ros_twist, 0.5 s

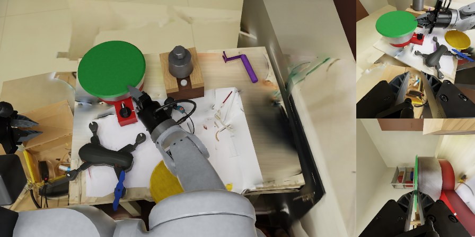R 467 -45 96, 84 54 0, 0 0 -100, 5. L 353 189 131, 27 -51 -82, -88 -47 0, 26. Camera -19 -193 876, 44 3 -90, -8 -99 -7

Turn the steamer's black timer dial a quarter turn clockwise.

right_twist: {linear: {x: 0.000, y: 0.000, z: -0.001}, angular: {x: 0.01, y: 0.00, z: 0.00}}
right_gripper: {position: 0.026}
left_twist: {linear: {x: 0.000, y: 0.000, z: 0.000}, angular: {x: 0.00, y: 0.00, z: 0.00}}
left_gripper: {position: 0.026}
